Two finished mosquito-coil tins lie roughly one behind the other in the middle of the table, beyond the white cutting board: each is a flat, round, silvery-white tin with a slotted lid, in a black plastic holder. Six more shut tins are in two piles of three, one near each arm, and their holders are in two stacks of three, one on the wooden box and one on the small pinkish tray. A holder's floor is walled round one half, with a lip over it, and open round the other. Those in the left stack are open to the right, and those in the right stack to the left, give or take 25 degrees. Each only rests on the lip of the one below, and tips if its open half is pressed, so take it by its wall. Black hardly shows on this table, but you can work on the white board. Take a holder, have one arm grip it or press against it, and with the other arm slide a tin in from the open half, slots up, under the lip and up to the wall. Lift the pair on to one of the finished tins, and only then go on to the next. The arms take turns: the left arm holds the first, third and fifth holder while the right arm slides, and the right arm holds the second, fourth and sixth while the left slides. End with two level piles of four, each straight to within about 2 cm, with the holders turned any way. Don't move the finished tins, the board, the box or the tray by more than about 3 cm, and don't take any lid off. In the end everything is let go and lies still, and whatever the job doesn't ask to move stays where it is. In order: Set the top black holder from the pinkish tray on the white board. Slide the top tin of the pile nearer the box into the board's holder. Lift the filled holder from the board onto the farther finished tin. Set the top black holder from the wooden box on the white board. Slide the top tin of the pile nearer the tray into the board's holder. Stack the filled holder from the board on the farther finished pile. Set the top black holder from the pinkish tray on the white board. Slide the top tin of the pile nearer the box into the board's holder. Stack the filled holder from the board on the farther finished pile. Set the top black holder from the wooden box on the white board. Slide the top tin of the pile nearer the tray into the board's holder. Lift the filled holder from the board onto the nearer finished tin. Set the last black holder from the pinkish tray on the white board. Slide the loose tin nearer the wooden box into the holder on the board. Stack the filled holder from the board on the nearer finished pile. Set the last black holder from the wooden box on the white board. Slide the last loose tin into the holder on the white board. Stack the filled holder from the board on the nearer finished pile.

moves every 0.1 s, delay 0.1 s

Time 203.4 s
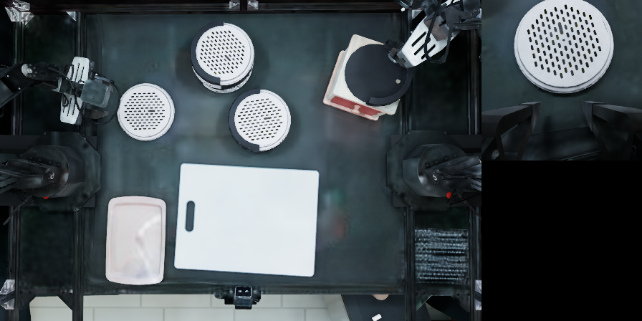C588 R586681320486598517428502431061 L414708295539592492522499598050

R501517496
R501512495
R501507495498500499460
R501506495498501499460
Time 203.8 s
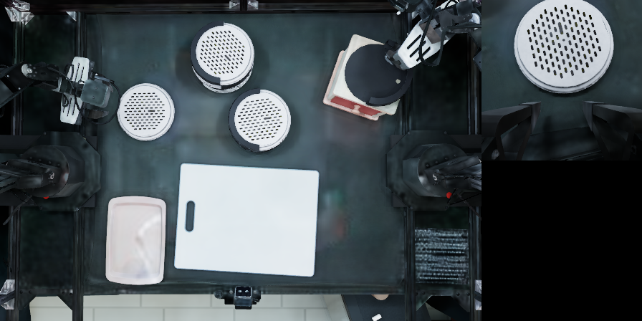C588 R586684320486597518428502431054 L414708295539592492522499598050

R501507494498501499460
R502506495498500499473
R501505496498500499482
R501504497499500499482
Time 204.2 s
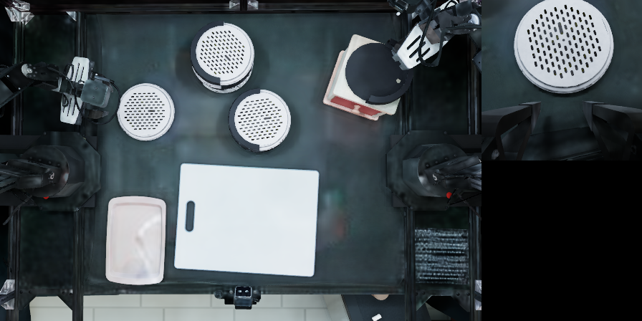C588 R587684320487598517428502431020 L414708295539592492522499598050

R501504496499500499482
R500501496 L499500500
R500497496 L498500499
R498488495 L498500498
